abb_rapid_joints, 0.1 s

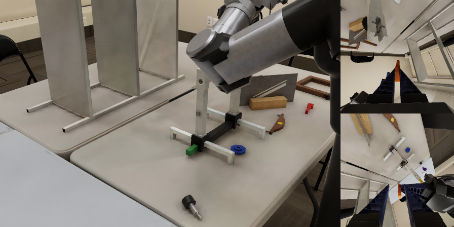R joints -99 -80 82 -84 -134 73 66, 424 -183 355, 0 47 -88, -74 59 32, 43. L joints -62 22 -40 -117 29 81 -114, 436 -131 340, 59 -53 -61, 76 63 17, 13. Camera -206 912 640, 58 -68 -45, -76 -65 0
T_ROB_R: MoveAbsJ [-99.4,-80.1,81.7,-84.1,-133.6,72.9,66.2], vmax, fine, tool0;
T_ROB_R: g_MoveTo 42.9;
T_ROB_L: MoveAbsJ [-62.3,22.4,-40.1,-117.0,29.3,80.6,-114.4], vmax, fine, tool0;
T_ROB_L: g_MoveTo 13.2;

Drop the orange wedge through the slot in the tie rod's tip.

T_ROB_R: MoveAbsJ [-102.4,-80.0,80.0,-84.6,-132.9,72.0,75.8], vmax, fine, tool0;
T_ROB_R: g_MoveTo 43.0;
T_ROB_L: g_MoveTo 0.0;
